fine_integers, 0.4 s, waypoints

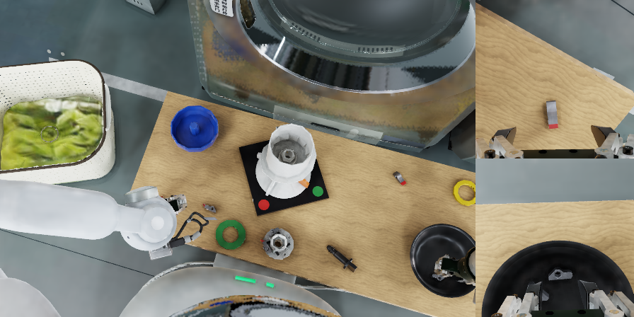R 322 -397 164, 0 0 -100, 2 100 0, 37. L 307 263 173, 30 17 -94, -49 87 0, 80. Camera 105 22 1264, 31 8 -95, 26 -97 0
32181,-39729,16433,280,31393,-54,3731,30737,26268,17315,-7140,27099,1266,8027

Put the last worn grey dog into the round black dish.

31950,-35695,19541,-964,31408,49,3780,30736,26255,17316,-7138,27087,1238,8117
